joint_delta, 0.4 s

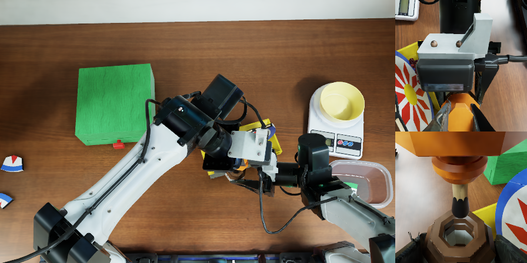R joints 12 78 19 18 -62 -37, 220 -47 117, 16 94 -31, 99 -17 -1, 47. L joints -41 94 87 -65 28 56, 221 -45 221, -10 -54 -83, -98 18 1, 18. Camera 28 40 906, 35 1 -94, -1 -100 -1

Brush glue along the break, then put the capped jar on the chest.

R500500500500500500490 L503491421570499501487
